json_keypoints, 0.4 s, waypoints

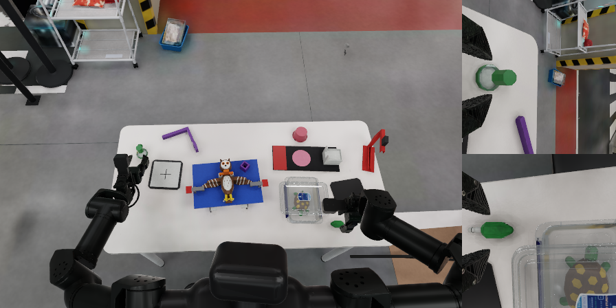R 312 -415 58, 2 0 -100, 100 -9 2, 48. L 618 424 66, 86 2 -51, 2 -100 1, 48. Camera 1 41 1280, 45 -2 -89, -3 -100 1
{"right": {"points": [310.3, -415.4, 177.7, 278.2, -412.3, 57.1, 346.3, -418.2, 58.2]}, "left": {"points": [514.6, 422.4, 126.3, 618.8, 390.3, 65.7, 617.3, 458.3, 65.3]}}

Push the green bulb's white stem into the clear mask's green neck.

{"right": {"points": [311.3, -416.4, 129.6, 278.7, -413.5, 9.0, 347.7, -419.0, 10.1]}, "left": {"points": [550.1, 423.0, 107.7, 655.0, 391.2, 48.2, 653.6, 459.2, 48.3]}}
